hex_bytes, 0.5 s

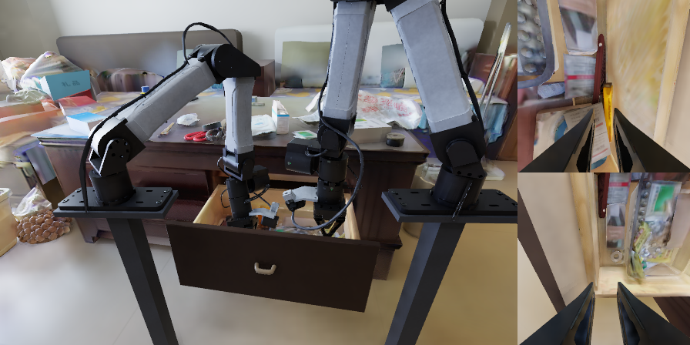R 150 407 493, 1 100 0, 20 0 98, 32. L -45 511 553, 15 91 -38, -19 -35 -92, 27. Camera 801, -1 45 89, 100 3 0

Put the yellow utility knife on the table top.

800800800800800800A8E7FA7FB9207F17F47FFB90
